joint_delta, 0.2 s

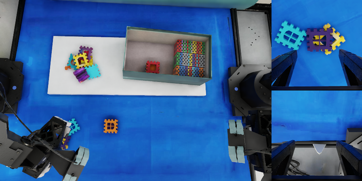R joints 51 -24 47 1 67 52, -162 -345 125, 0 -2 -100, 100 -1 0, 58. L joints -36 1 34 0 54 -11, -182 212 73, -1 -2 -100, -91 42 0, 57. Camera -130 10 655, 20 -5 -98, 1 -100 6

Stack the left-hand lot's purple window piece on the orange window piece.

R500500500500500500499 L490512531502463503501
